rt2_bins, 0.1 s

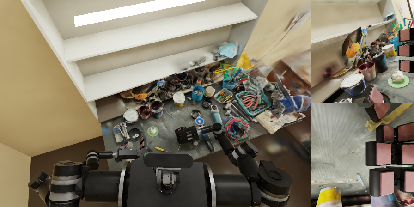R 480 -158 48, -38 28 -88, 53 85 4, 0, tips -16 95 156, -25 107 136, -23 98 87, -21 118 65. L 364 254 194, 42 -8 -90, -44 85 -28, 83, tips -25 -96 159, -3 -184 190, -9 -205 163, -10 -222 133. Camera -111 25 1467, 55 4 -84, 3 -100 -2

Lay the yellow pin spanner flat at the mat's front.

0 116 139 127 117 133 128 255 128 128 128 128 128 128 128 128 128 128 128 128 128 128 128 128 128 128 84 128 128 128 128 128 128 128 128 128 128 128 128
